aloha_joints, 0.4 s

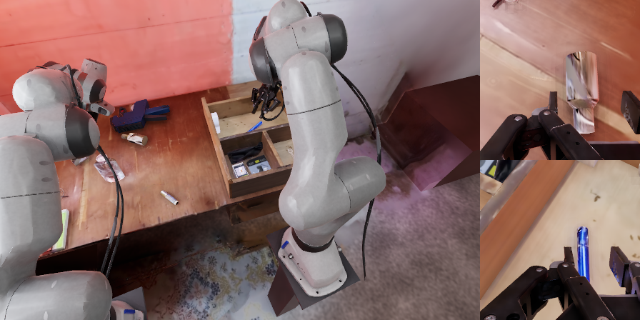R joints 3 41 -28 -95 41 96 25, 554 -394 91, -26 55 -80, 91 41 -1, 39. L joints -13 57 8 -66 23 101 50, 681 328 68, -25 52 -82, 90 43 0, 61. Camera -199 0 857, 57 -23 -79, -38 -92 0
[-0.233, 0.988, 0.143, -1.159, 0.393, 1.761, 0.864, 0.70, 0.052, 0.716, -0.489, -1.656, 0.723, 1.676, 0.438, 0.45]

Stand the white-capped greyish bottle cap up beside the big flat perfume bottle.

[-0.233, 0.988, 0.143, -1.159, 0.393, 1.760, 0.864, 0.70, 0.036, 0.757, -0.466, -1.648, 0.744, 1.709, 0.415, 0.45]
